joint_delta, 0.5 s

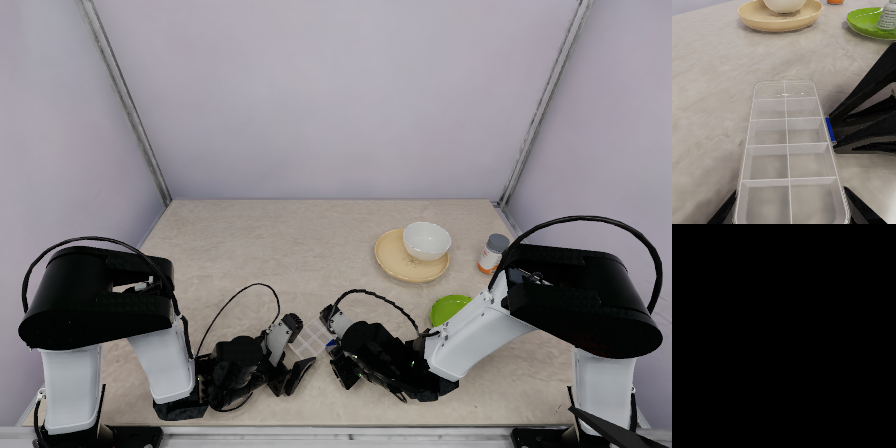R joints 75 115 43 30 25 18, 190 6 16, 59 56 -58, -70 72 -2, 21. L joints -70 114 17 67 -23 -10, 185 77 15, 63 -64 -44, -72 -70 -2, 66. Camera -175 0 653, 77 0 -63, 0 -100 0

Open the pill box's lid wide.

R461492728015377552495 L498500503493495499494
